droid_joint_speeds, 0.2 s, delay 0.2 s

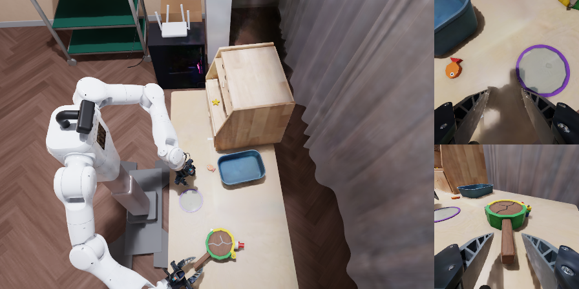R joints -97 -43 107 -52 29 -13 69, 400 -482 52, 75 54 -38, 58 -82 0, 51. L joints 33 -70 -3 -97 -115 41 63, 386 -66 40, 29 -19 -94, -56 -83 0, 57. Camera 472 -586 1431, 5 46 -89, 100 -9 1

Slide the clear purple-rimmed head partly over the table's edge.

[0.00, 0.00, 0.00, 0.00, 0.00, 0.00, 0.00, 0.42, -0.15, -0.78, -0.02, 0.92, 0.08, 0.16, -0.20, 0.35]
